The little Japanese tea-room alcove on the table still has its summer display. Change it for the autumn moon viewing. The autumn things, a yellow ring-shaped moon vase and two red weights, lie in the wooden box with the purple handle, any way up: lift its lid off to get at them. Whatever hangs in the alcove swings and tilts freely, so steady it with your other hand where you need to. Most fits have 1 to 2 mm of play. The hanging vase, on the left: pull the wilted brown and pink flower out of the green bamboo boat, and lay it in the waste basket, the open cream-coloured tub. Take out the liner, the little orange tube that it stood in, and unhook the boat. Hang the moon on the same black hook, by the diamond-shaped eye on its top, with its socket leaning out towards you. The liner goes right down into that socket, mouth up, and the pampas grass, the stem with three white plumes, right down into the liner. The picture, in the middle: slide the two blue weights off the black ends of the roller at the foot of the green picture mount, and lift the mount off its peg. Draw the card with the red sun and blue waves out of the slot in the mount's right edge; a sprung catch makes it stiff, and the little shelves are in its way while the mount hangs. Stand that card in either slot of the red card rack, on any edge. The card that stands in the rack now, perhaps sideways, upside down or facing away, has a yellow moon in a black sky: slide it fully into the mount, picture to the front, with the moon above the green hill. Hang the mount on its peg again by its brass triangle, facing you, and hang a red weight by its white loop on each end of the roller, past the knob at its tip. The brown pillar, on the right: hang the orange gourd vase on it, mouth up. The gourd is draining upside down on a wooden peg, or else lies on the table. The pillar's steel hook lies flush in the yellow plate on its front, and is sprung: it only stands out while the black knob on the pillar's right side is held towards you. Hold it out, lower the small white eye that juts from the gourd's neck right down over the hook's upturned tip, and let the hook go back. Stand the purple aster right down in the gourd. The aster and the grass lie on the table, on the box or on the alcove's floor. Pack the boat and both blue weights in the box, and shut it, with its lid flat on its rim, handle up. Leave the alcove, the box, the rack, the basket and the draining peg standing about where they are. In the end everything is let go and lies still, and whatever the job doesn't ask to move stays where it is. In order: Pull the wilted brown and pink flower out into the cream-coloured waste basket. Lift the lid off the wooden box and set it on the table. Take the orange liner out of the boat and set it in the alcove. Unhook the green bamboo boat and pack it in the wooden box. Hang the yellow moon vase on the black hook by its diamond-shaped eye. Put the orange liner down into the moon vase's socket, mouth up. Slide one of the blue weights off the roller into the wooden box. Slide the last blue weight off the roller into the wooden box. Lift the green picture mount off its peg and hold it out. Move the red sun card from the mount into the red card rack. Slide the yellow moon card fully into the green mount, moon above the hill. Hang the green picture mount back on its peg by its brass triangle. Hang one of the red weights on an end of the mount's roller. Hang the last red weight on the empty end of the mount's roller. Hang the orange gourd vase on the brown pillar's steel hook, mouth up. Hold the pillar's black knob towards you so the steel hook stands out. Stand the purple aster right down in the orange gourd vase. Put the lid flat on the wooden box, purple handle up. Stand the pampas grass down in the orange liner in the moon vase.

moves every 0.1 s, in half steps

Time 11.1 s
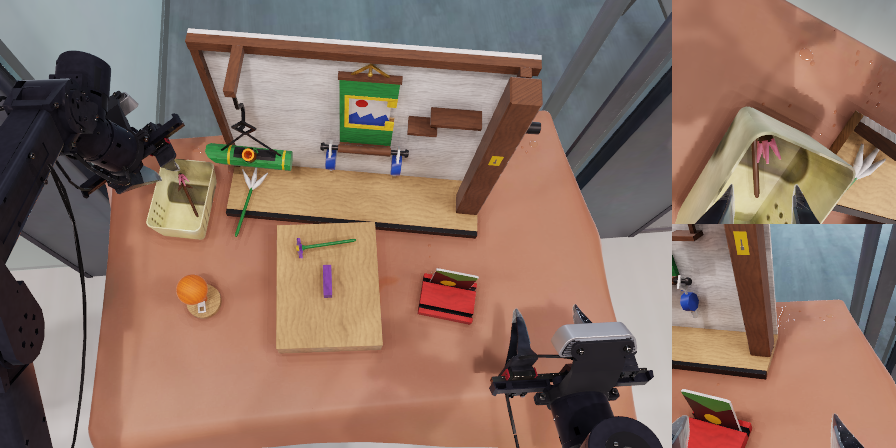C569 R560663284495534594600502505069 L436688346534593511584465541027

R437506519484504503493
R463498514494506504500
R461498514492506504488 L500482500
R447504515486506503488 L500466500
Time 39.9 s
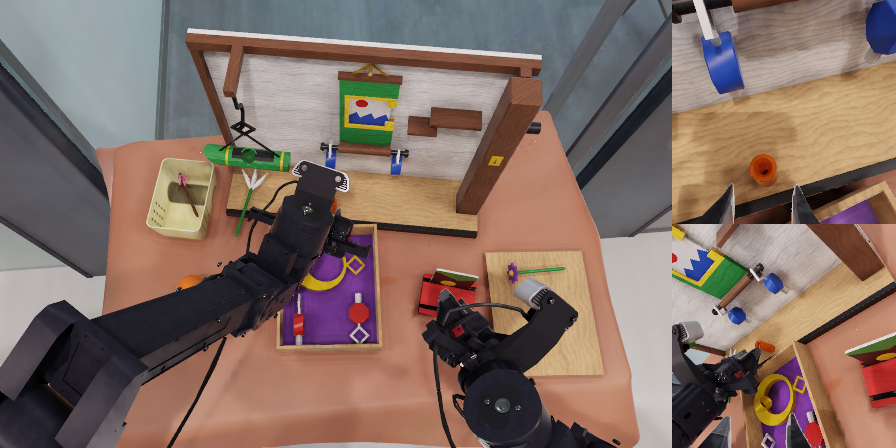C569 R532653286477553581570568475028 L497689331526570566592503461027

L468458466493514512500
L475464475496512510500
L469464480493514512500
L457464474489520515500
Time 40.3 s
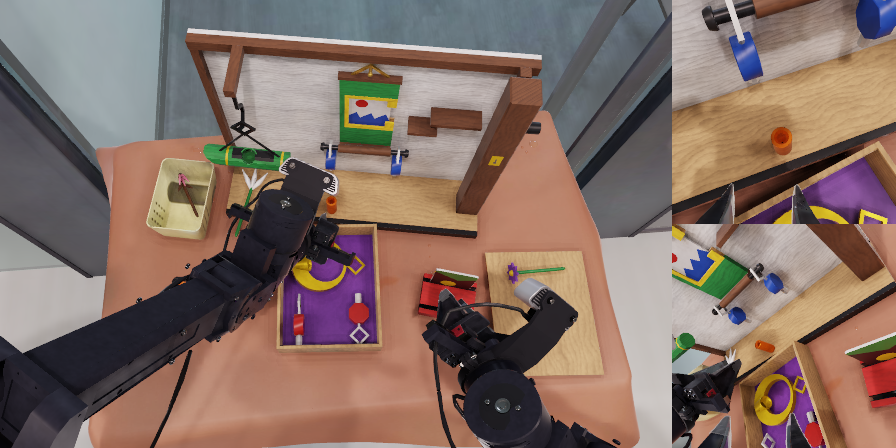C569 R532653286477553581570568475028 L491681326527575561588507453027

L453452476491520516500
R481502513504504506500 L451450480491520518500
R463506524507508512500 L451452478489524517500
R454504530509510516500 L451452480491522516500
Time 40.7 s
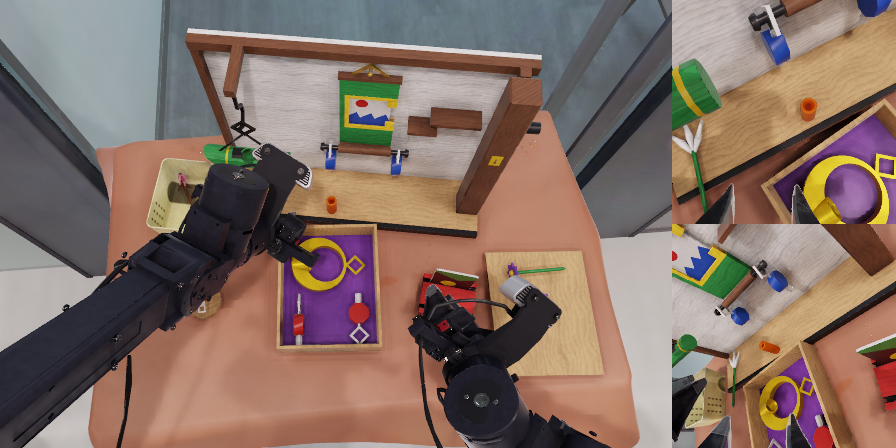C569 R528656288478551583567570475028 L481670323526580553581512442027

R448500533513512521500 L451454482491522516500
R442498537515514525500 L451452480489524517500
R442496537515512525500 L451454480489524515500
R442496539515514527505 L449454481489522515500
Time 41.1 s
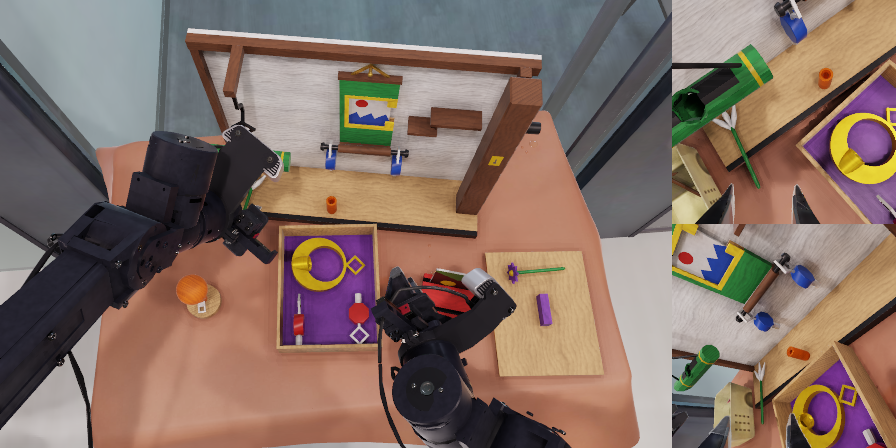C569 R517658294478542588556579476029 L471661321525586545572515432027

R442498539515514527505 L449454483489524517500
R444498537513512525500 L453454484489524515500
R444496537513514525500 L451452487489524515500
R440498539515514525500 L450452493489524515500
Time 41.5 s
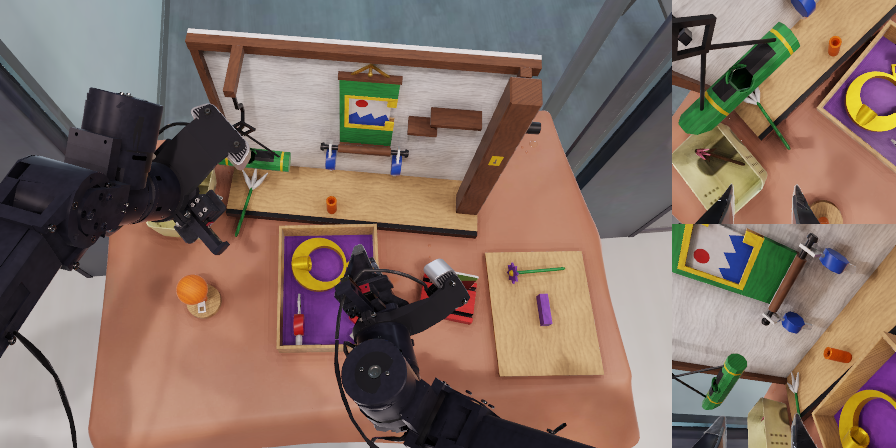C569 R507660301480534592544587478032 L463652320522589539562518424027

R446502533513512523500 L454460498489522513500
R446502535513512525500 L465478510487520513500
R440502539513514527500 L477484525487520513500
R446502533513512523500 L485490523488518509500
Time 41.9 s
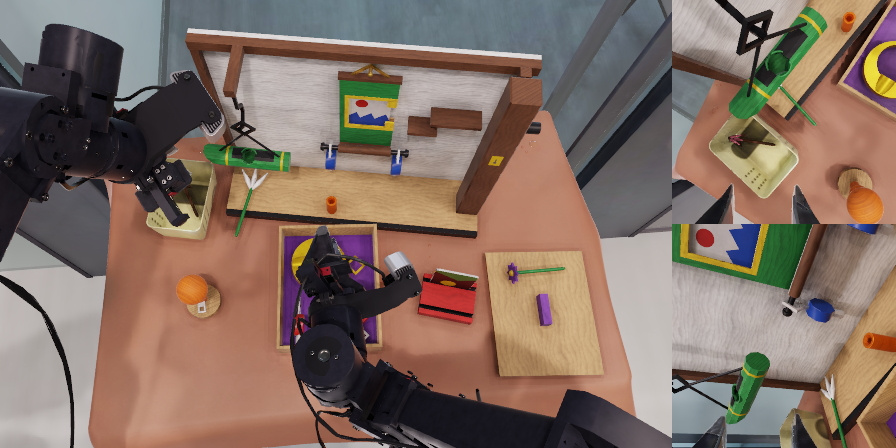C569 R495662308485522596528594483032 L455644325518593531550519415027

R448502533513512523500 L492498506492512506500
R444502539513514525500 L500504494494506502500
R448504535511510521500 L504502494
R454504538511510521500 L504502496
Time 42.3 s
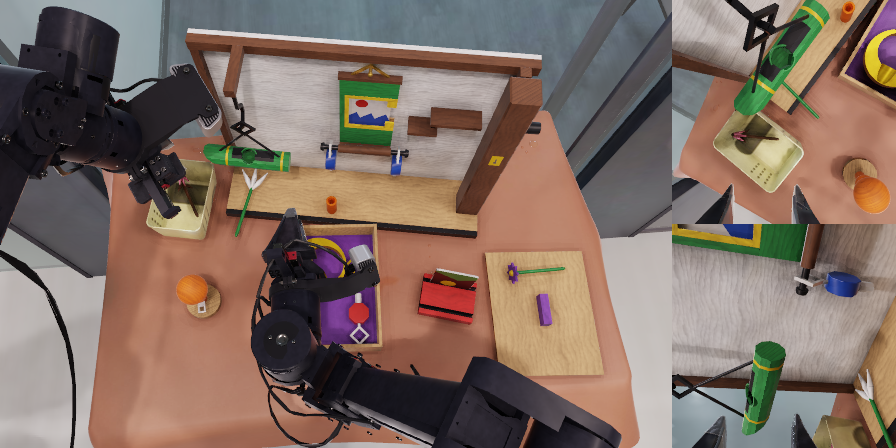C569 R485664314489514598516598487032 L453644326517594529547517414027

R458502538511510519500 L504502496
R464502536509510516500 L504502496
R473500529507508514500 L502502496
R483500527505506510500
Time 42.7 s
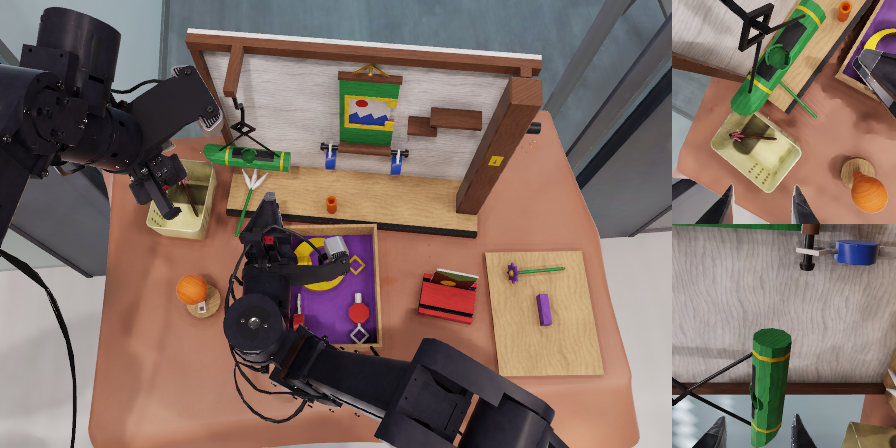C569 R477666321495507600504600493032 L454644326518594528547517413027

R489500525506504508500
R491500524504504508500
R491498520504502506500
R491498516504502504500
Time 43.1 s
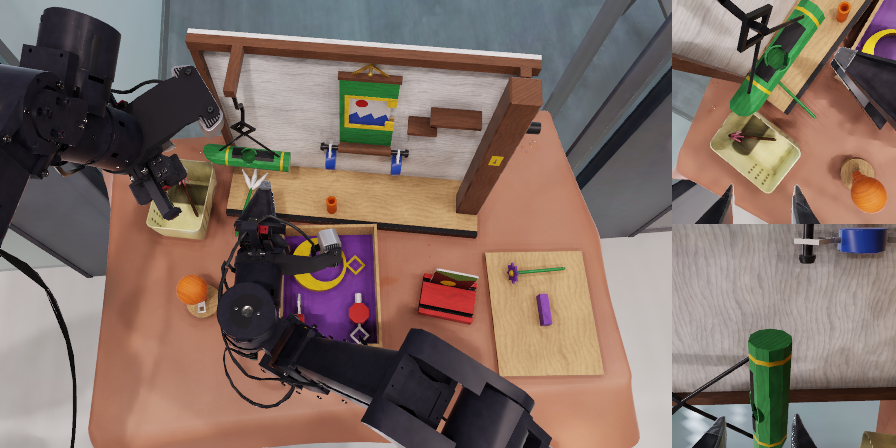C569 R476666325498504600499600496032 L454644326518594528547517413027

R493500516504502504500
R493500516502502504500
R493498516502500504500
R494498510
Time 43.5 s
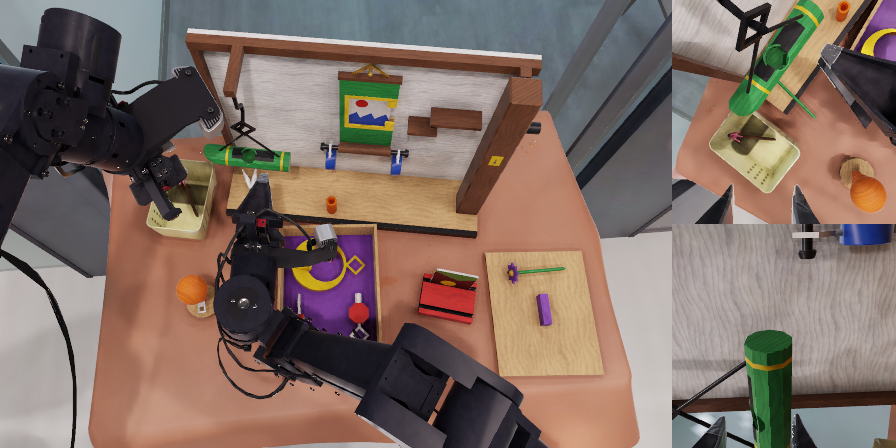C569 R475666328500502600496600498032 L454644325518595527547516413027

R496500506
R496500502
R496500502
hold
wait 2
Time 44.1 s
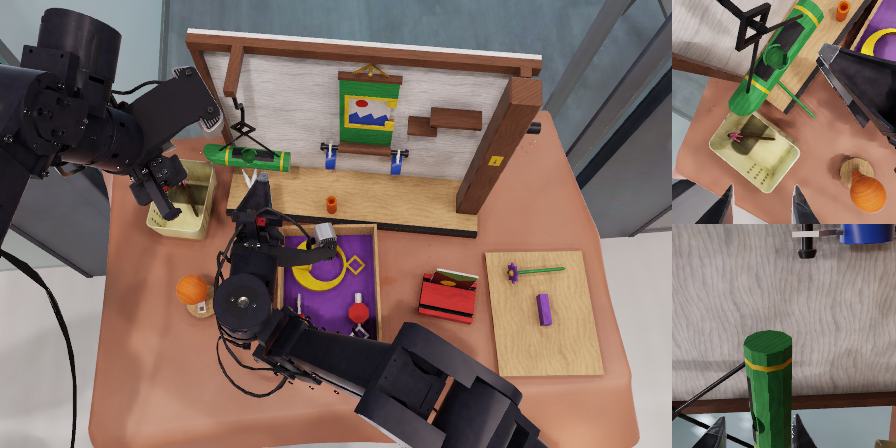C569 R475666328500502600495600498032 L454644325518595527547516413027

hold
R499502516
R501502528
R501502524
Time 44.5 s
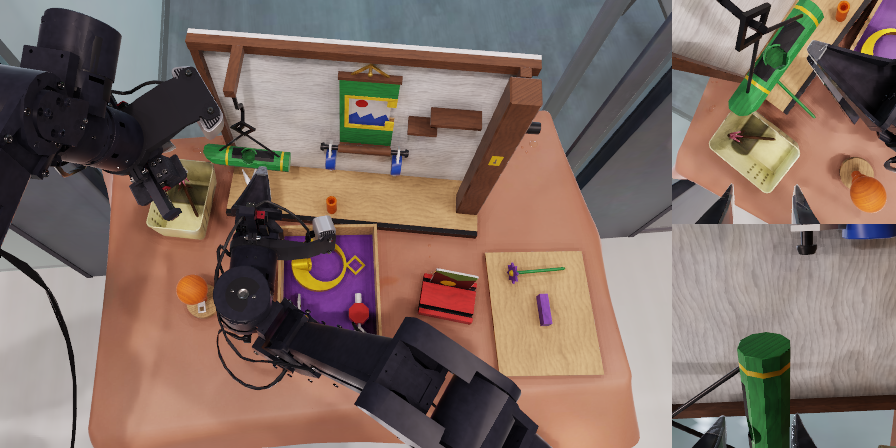C569 R475666331499502600496600498032 L454644325518595527547516413027

R501500520
R497500518
R497500516
R499502516
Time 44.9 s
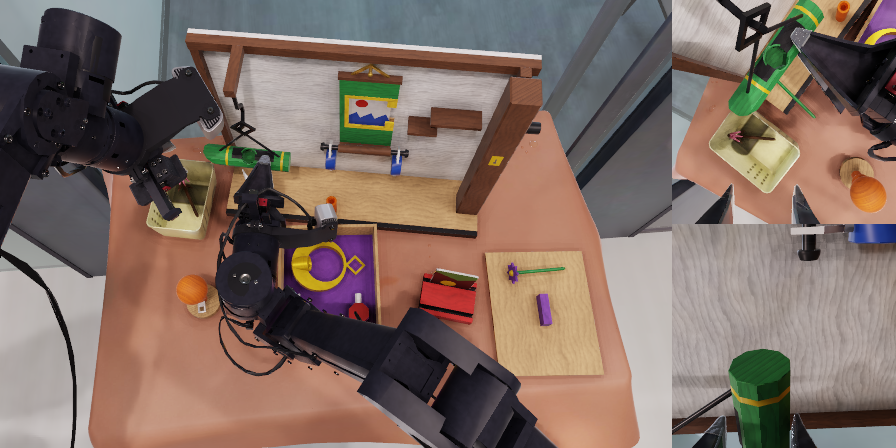C569 R475666335500503600496600497033 L454644325518595527547516413027

R499500516
R497500512
R499500510
R500500508
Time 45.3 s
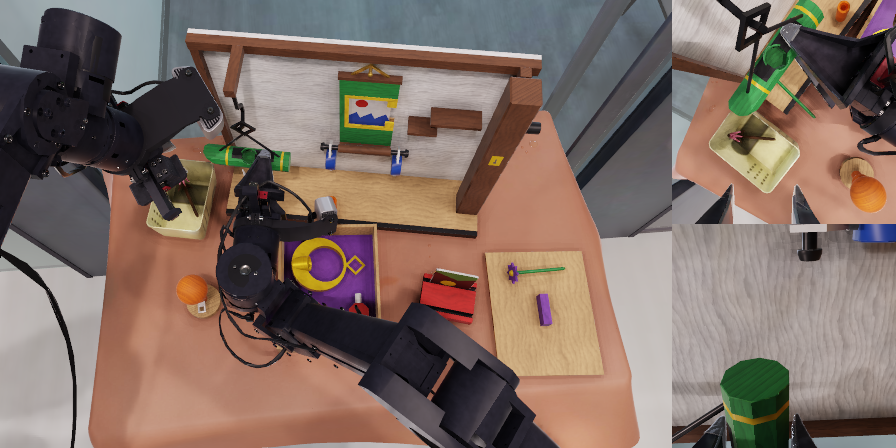C569 R475666337499503600496600497033 L454644325518595527547516413027

R500500508
R498500506
R498500502500498498467
R498500500500498498467
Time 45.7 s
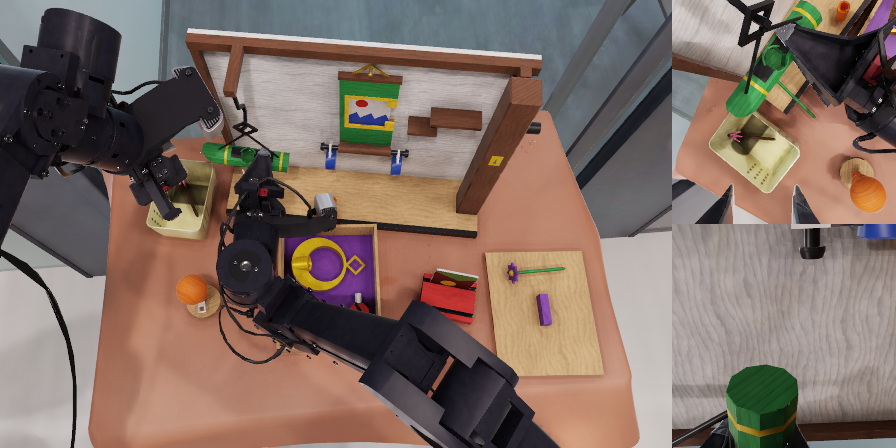C569 R475666338499502600495600498027 L454644325518595527547516413027

R500502500498500498474
R500502500498500498474
R502502500498500498474
hold
hold
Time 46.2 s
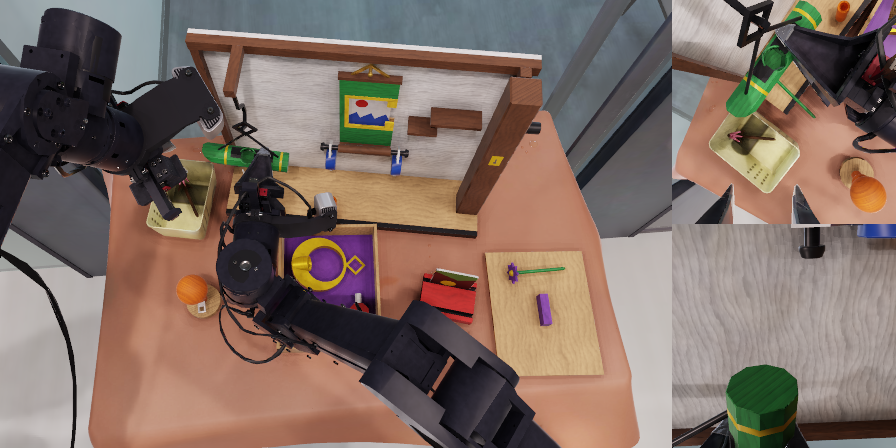C569 R475666338499503600496600497027 L454644325518595527547516413027

hold
hold
hold
hold
R498494498
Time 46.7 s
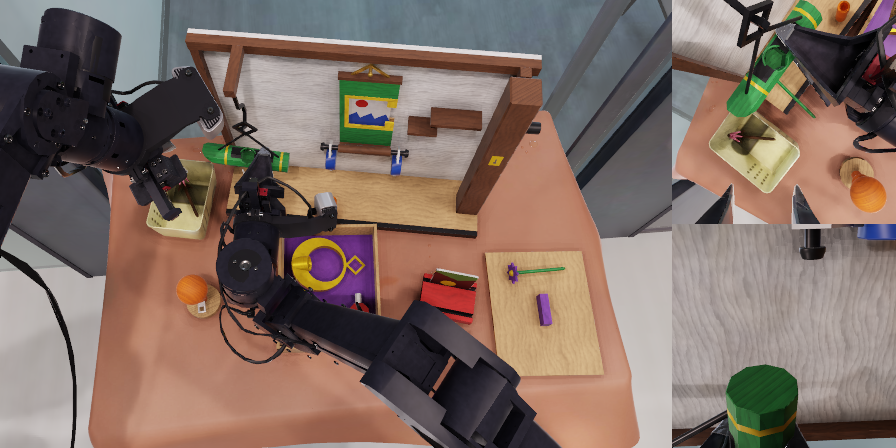C569 R475666338499503600496600497027 L454644325518595527547516413027

R496486498
R496482492
R497478488
R497474484
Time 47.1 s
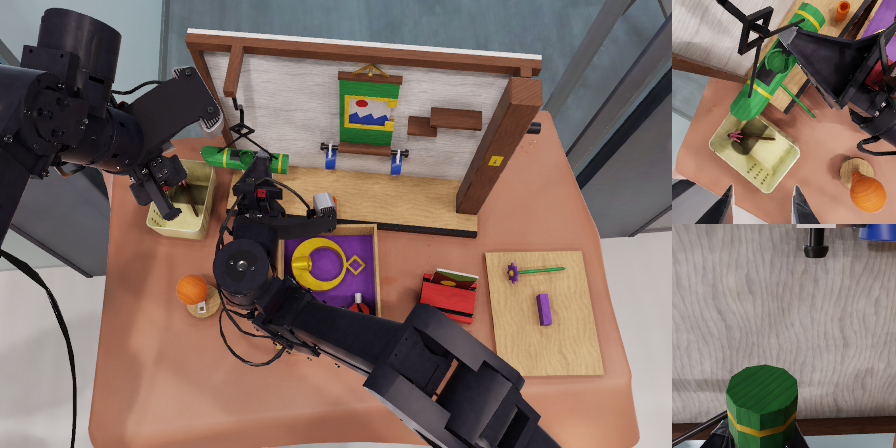C569 R474666337498505600499600495027 L454644325518595527547516413027

R497470486504502506490
R497468484506502506490
R497470480506502506490
R497474478506502506490
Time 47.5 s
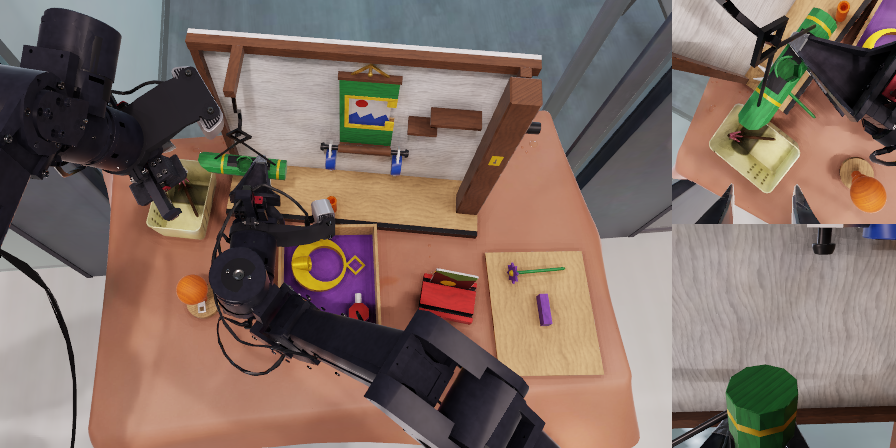C569 R474665334498505600500600495027 L454644325518595527547516413027

R497476480506502506490
R497476482504500508490
R499476484504500508490
R497478484506502508490
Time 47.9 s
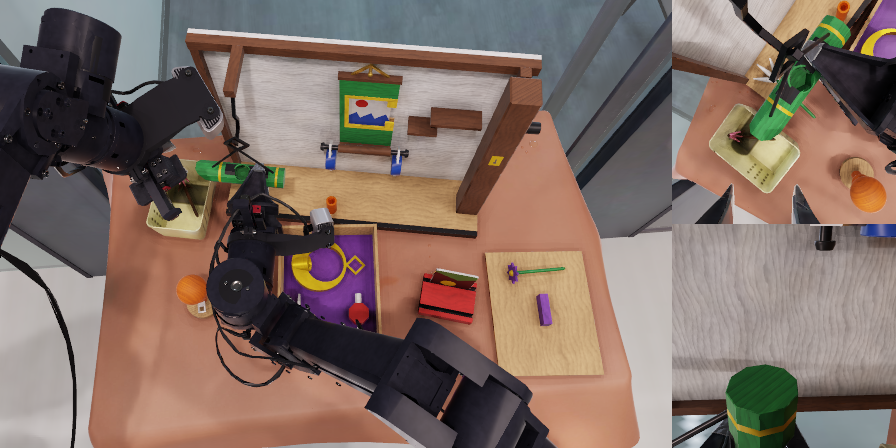C569 R474664331498505600499600495027 L454644325518595527547516413027

R497482482506502506490
R497482486506502506490
R498482492504502506490
R498482496504500506490
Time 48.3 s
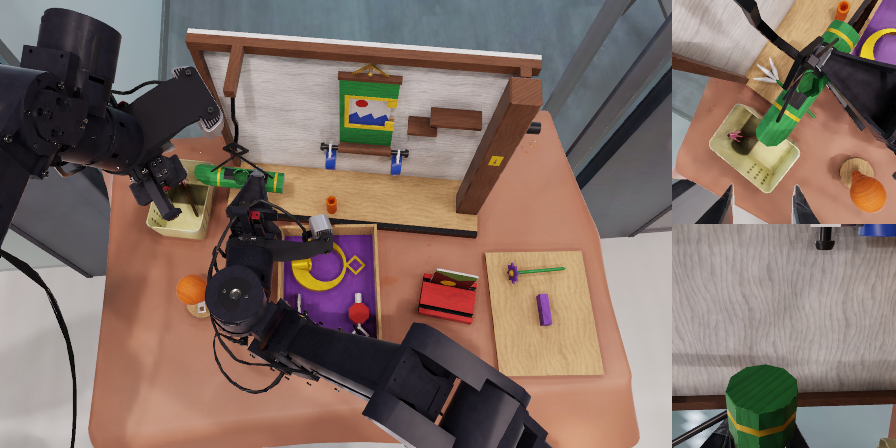C569 R474663329499505600499600495027 L454644325518595527547516413027

R498484496504500506490
R498484498504500506490
R498484498504500506490
R498484498504500506490
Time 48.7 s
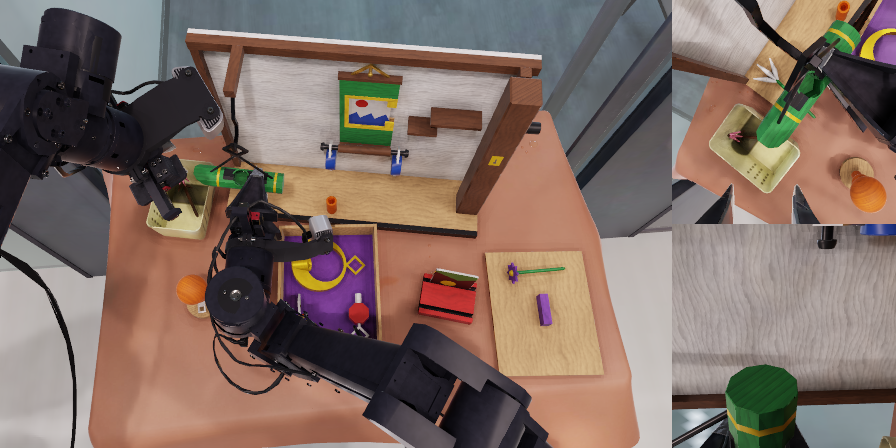C569 R474663328499504600498600496027 L454644325518595527547516413027

R498488500
R500492500
hold
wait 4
R501502510
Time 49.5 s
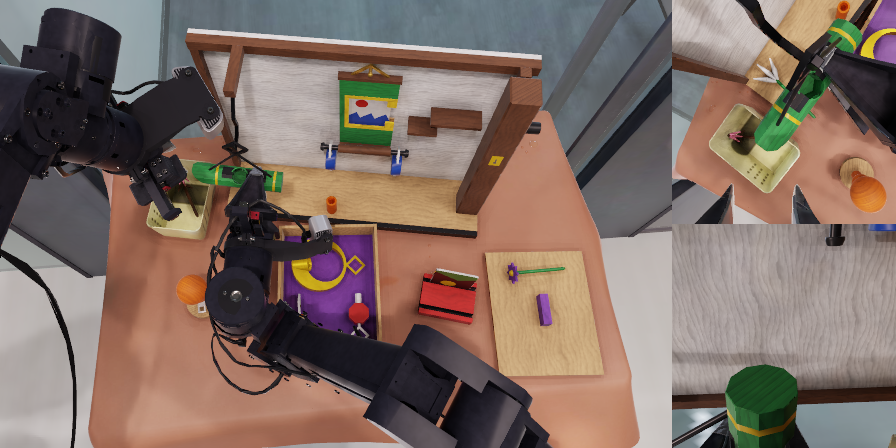C569 R473661328499503600496600497027 L454644325518595527547516413027

R501506516
R503508518
R503514516
R499516516
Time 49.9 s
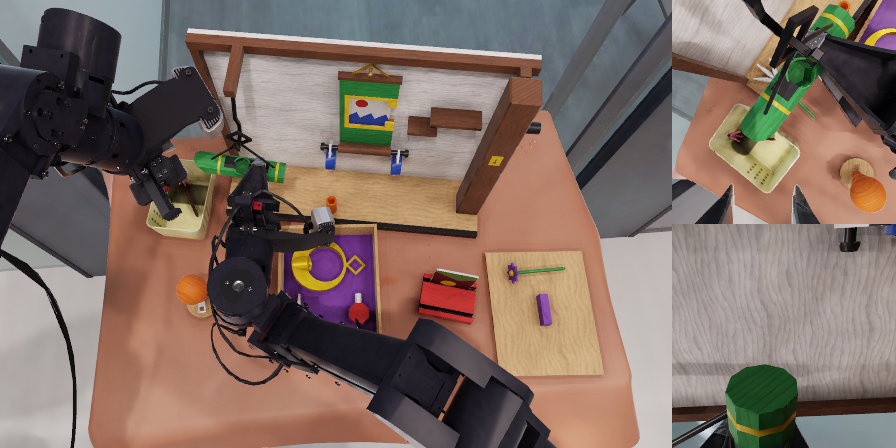C569 R474660331500502600494600498027 L454644325518595527547516413027

R497516516
R497512510
R498508504
R498508502
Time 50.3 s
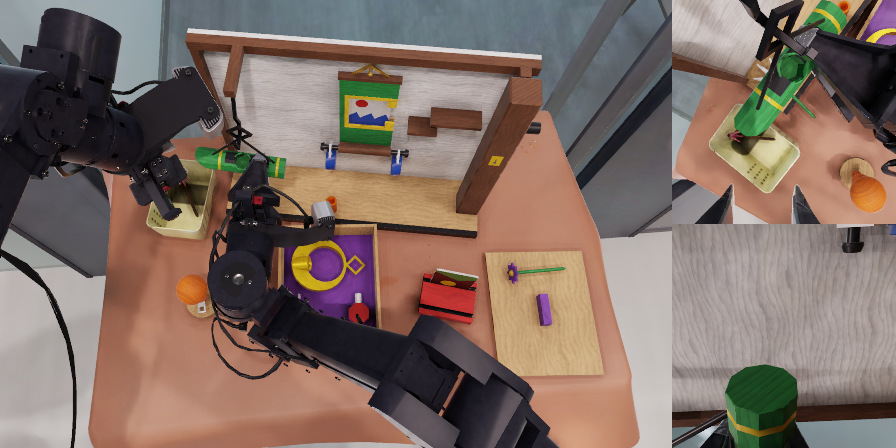C569 R474660333500502600495600498027 L454644325518595527547516413027

R498508502
R498506502
R498506502
R498506502
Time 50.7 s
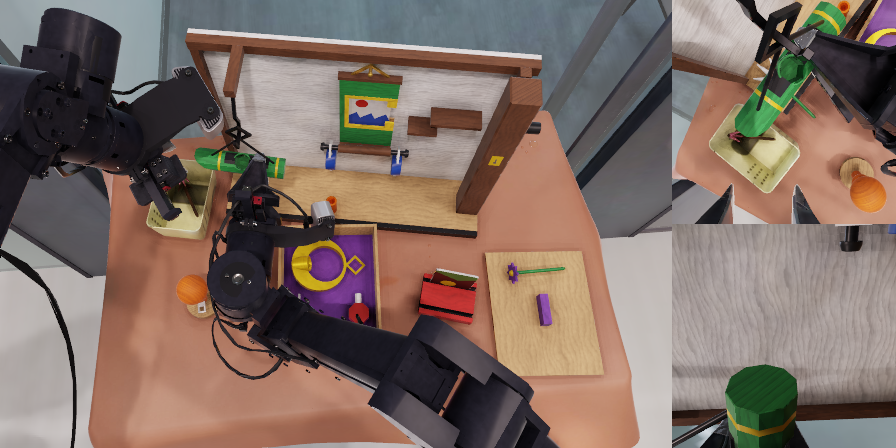C569 R474660333499502600496600497027 L454644325518595527547516413027

R498504502
hold
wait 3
R500506500
R502512500
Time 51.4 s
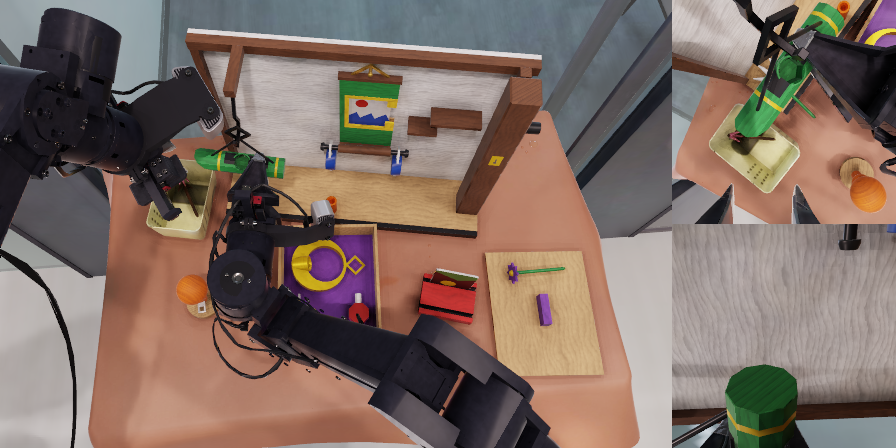C569 R474661333499503600496600497027 L454644325518595527547516413027

R500514500
R500518500
R500514500
R500508500
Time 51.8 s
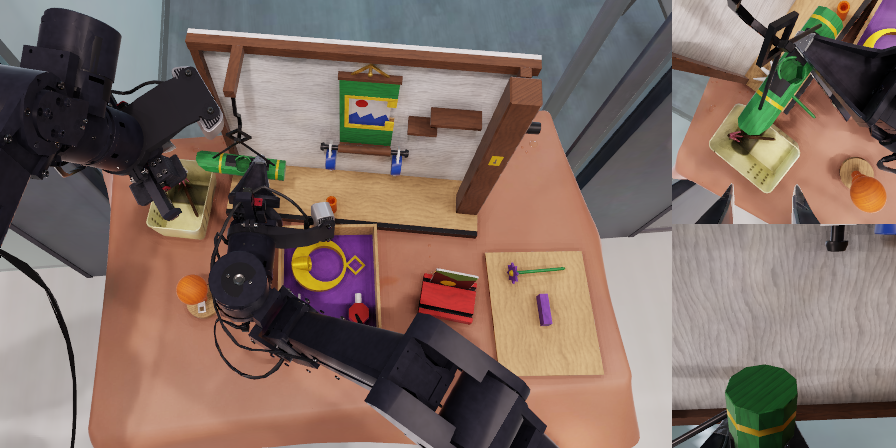C569 R474662333499503600496600497027 L454644325518595527547516413027

R500504500
R500504500
R500504500
R500504500
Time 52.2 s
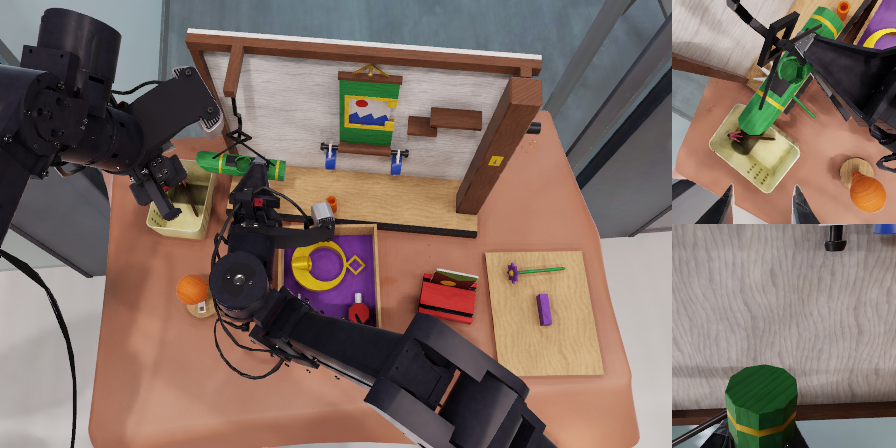C569 R474663333499503600496600497027 L454644325518595527547516413027

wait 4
R500498498
R500494498
R500490496
R500488496
R500490496
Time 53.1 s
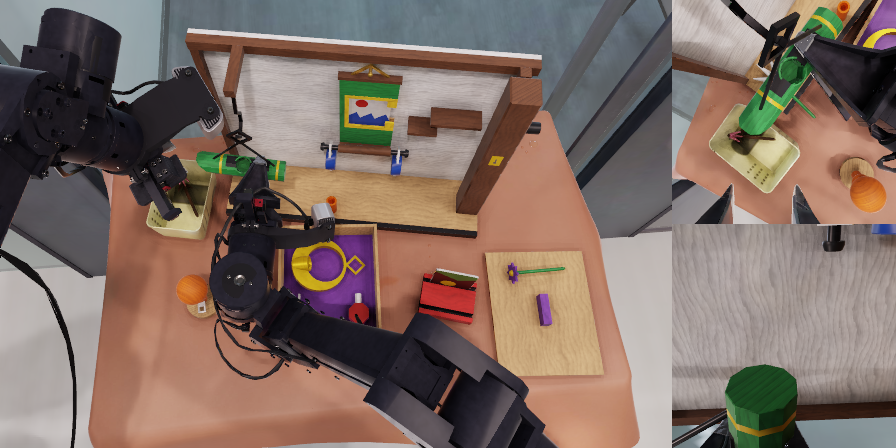C569 R474663333499503600496600497026 L454644325518595527547516413027

R500490496
R500494496
R500494496
R500492496
R500492496
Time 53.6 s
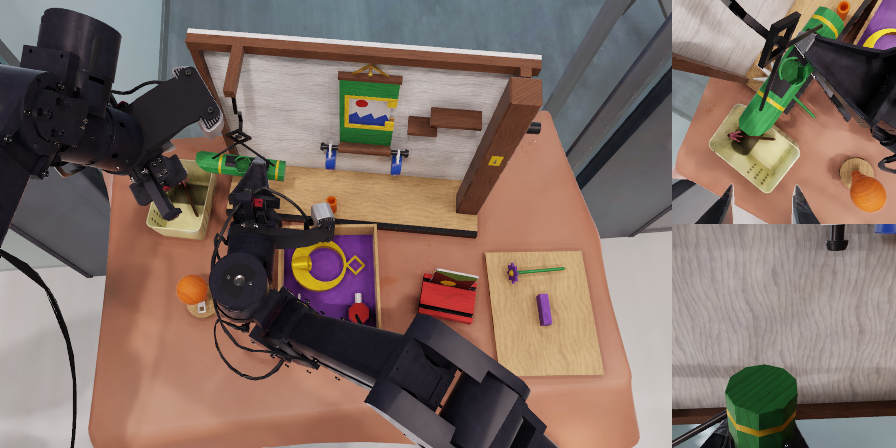C569 R474662333499503600496600497026 L454644325518595527547516413027

R500494498
hold
hold
hold
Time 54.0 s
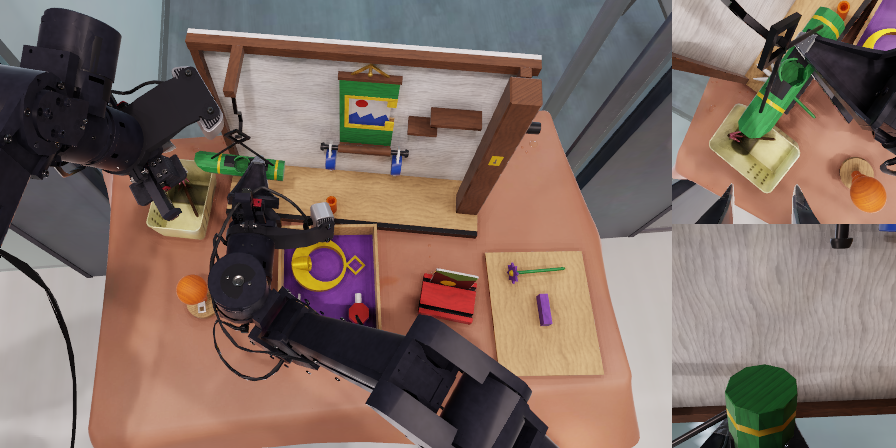C569 R474662332499503600496600497026 L454644325518595527547516413027

hold
R500498492
R501498482
R498498468
R494496458
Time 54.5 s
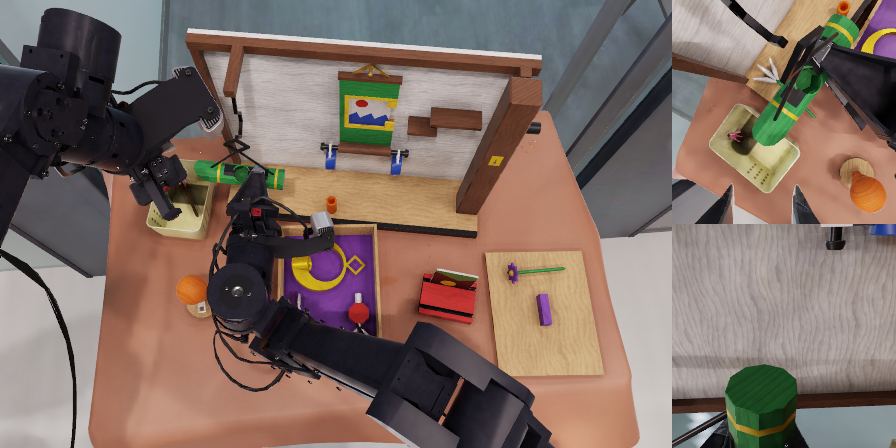C569 R474662328498503600497600496026 L454644325518595527547516413027

R508498454497494488490
R522500453493486474490
R540498466492482466490
R545502476492480464490
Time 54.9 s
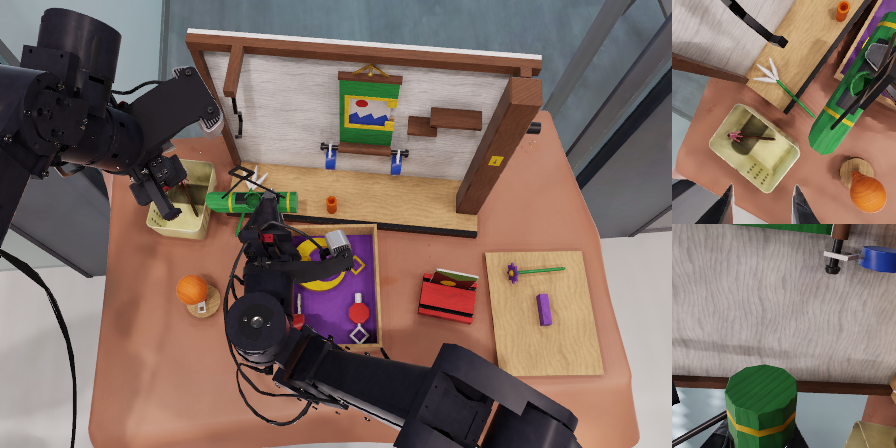C569 R480661319491509599513599492026 L454644325518595527547516413027

R549506484490478461490
R553508489490478461490
R553510491490478461490
R552510493492480462490
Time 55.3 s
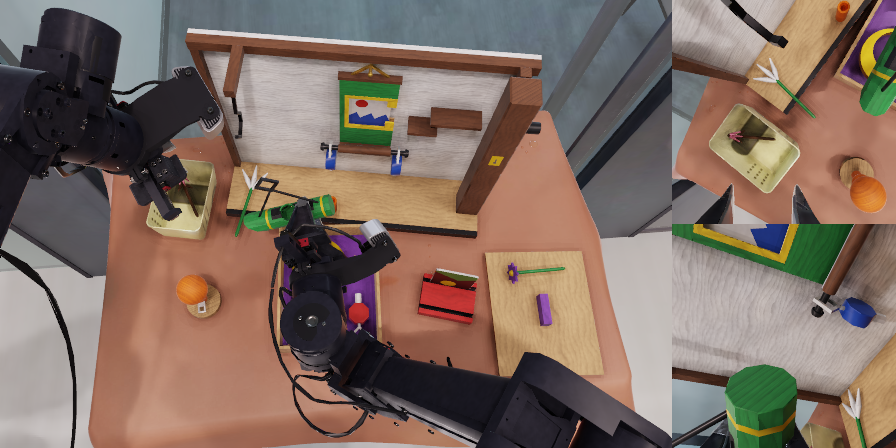C569 R491661317481519596537592489026 L454644325518595527547516413027

R552510495492478462490
R554510497490478461490
R554510495490478459490
R556512495490478459490
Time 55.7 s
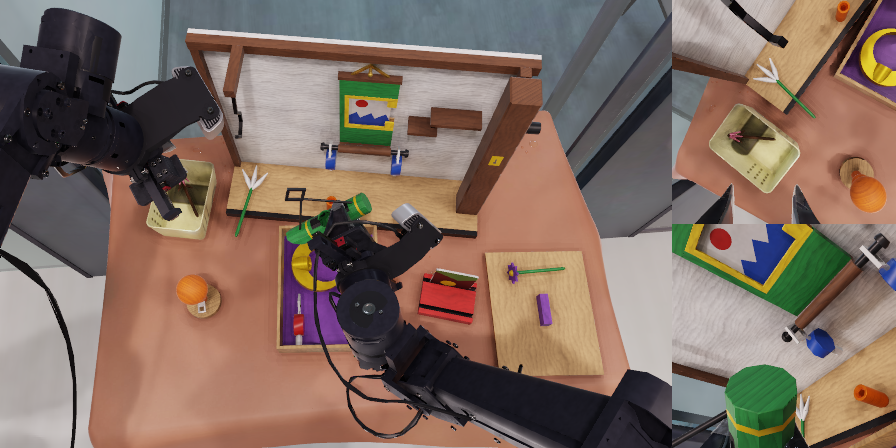C569 R503661316475530592559580490026 L454644325518595527547516413027

R554512495490478459490
R554512495490478459490
R554514493490478459490
R556516493488478459490
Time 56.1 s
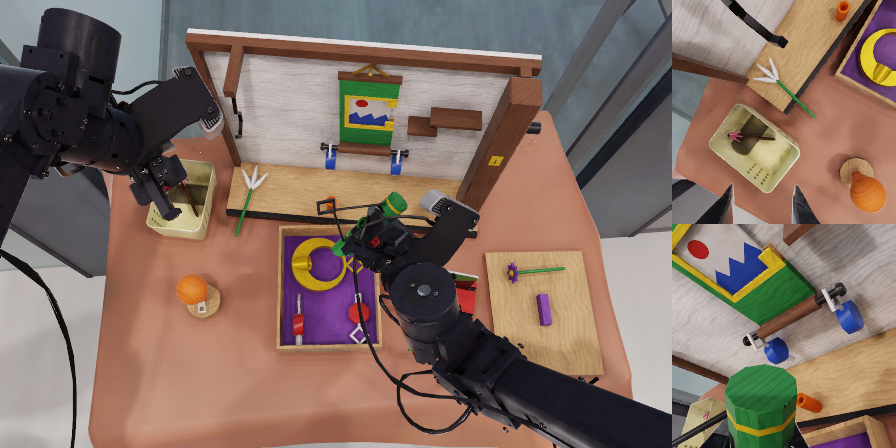C569 R514661315472542586577563494026 L454644325518595527547516413027

R556516493488478459490
R556516493488478459490
R555518491490478461490 L511510475498508506500
R553518491490478463490 L521522447493514512500
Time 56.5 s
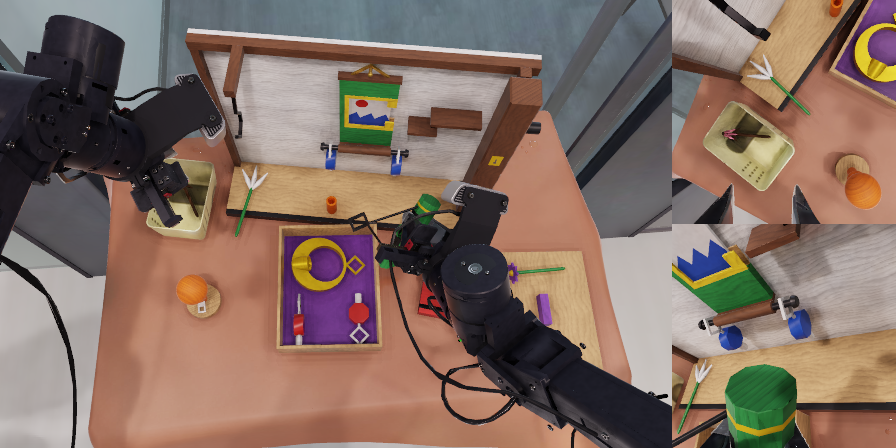C569 R526662314473554580590543501026 L455646322517595525544515412027

R534514494491484474490 L518518455496514510500
R528512493493486476490 L526526469495514512500
R530510496493486476490 L535540474495516514500
R538506498493486474490 L546548470493520516500
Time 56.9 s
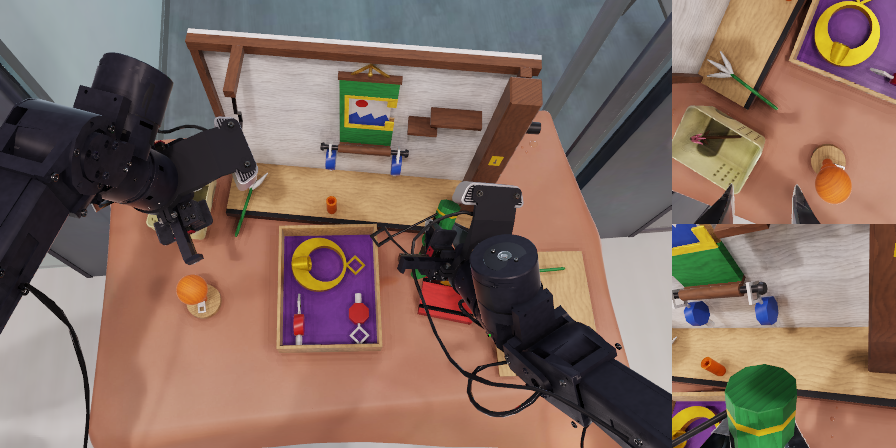C569 R533664313476562575596529507026 L462651314513597519533514407027

R538506498493484474490 L545550476493520516500
R536508496493484474490 L547554484493518516500
R536508496491484476490 L549558484491518516500
R536508496491484476490 L549556486491518518500
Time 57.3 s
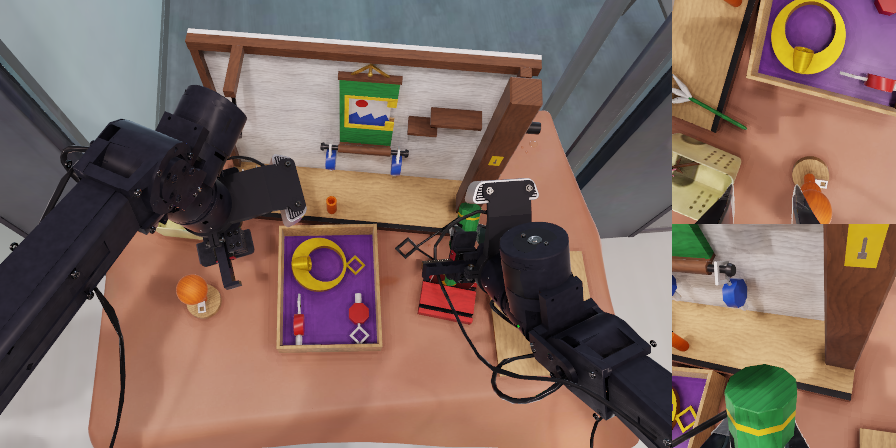C569 R540665312480569570598514515026 L471661310507599513520511403027

R538508496493484474490 L547556486493518518500
R538508496493484474490 L547556486493518516500
R538506496493484474490 L549554488493520516500
R536506496493484476490 L549556490493520516500
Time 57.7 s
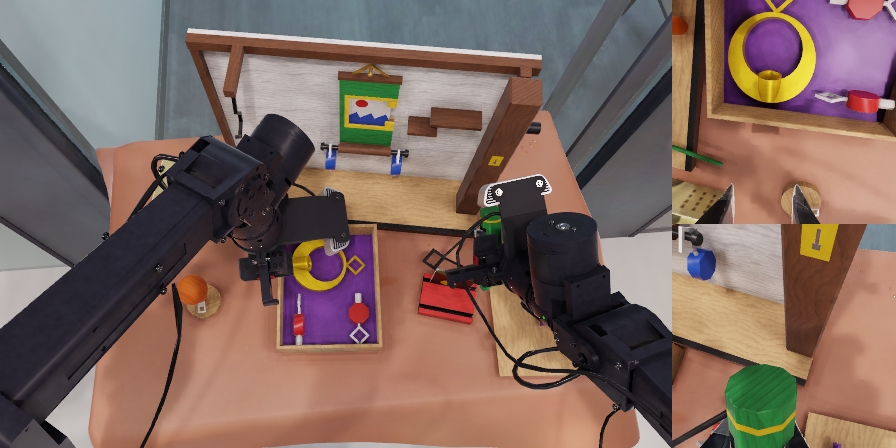C569 R548665311486575565597498523026 L481672307499600507506507400027

R536508496491484476490 L547556488493520518500
R522506497495490484490 L543558488493518518500
R506502500498494494490 L535556488491518516500
L527550487493516516500
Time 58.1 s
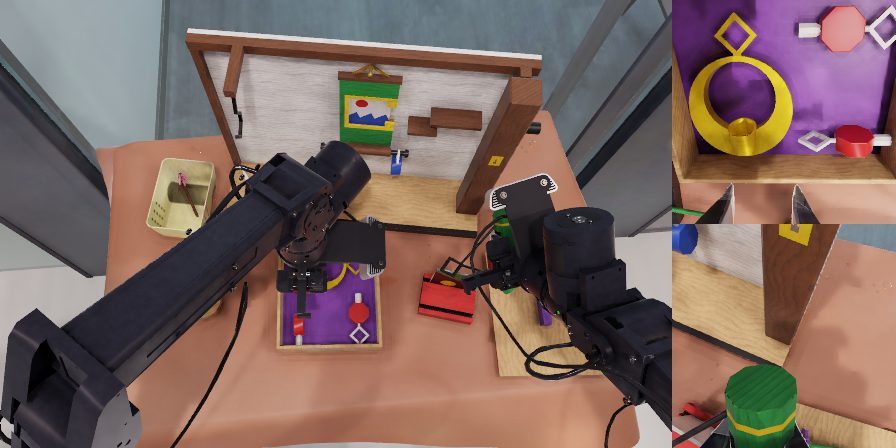C569 R552666310489577563596490528026 L489681304492600503495503400027

L520540491495512514500
R498502502 L512532493495510512500
L504530494496508510500
L500526496496508508500
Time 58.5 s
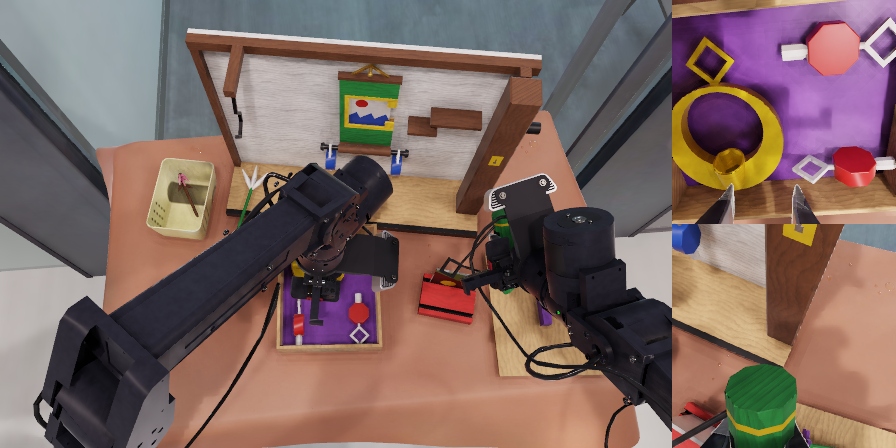C569 R552666310489577562595491529026 L493688303486599501488499401027

L502522496498508508500
L502520498498506506500
L502518498498506506500
L500518498498506506500
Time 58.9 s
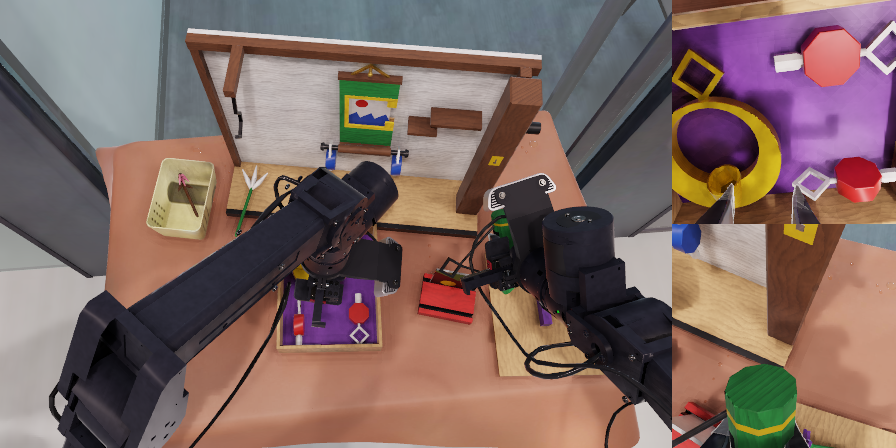C569 R552666310489577562595491529026 L493691303485599500486498401027

L500518496498506508500
L500514498500504506500
L498510498
L496506498
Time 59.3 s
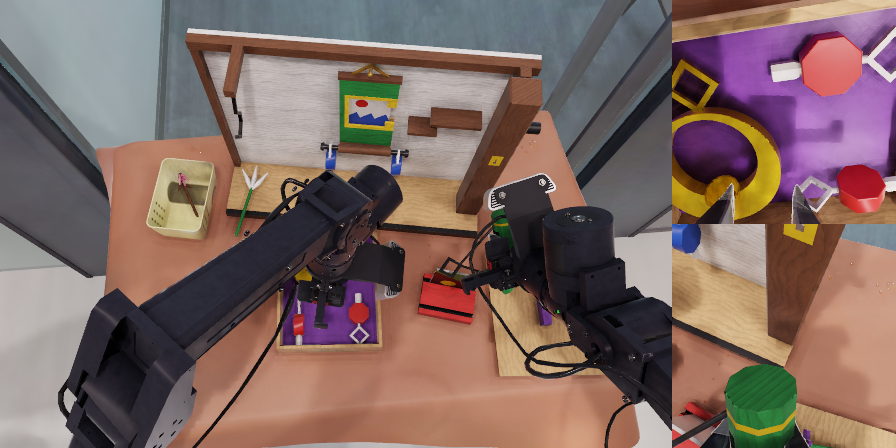C569 R552666310489577562595491529026 L494693303484599500484497401027

L496506498
L494504498
L496504498
L496504498
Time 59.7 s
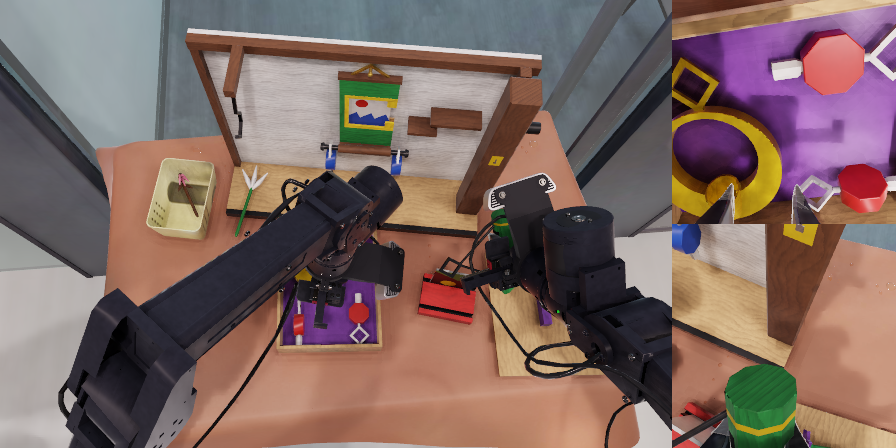C569 R552666310489577562595491529026 L494693303483599500483497401027

L496504496
L498502498
hold
hold
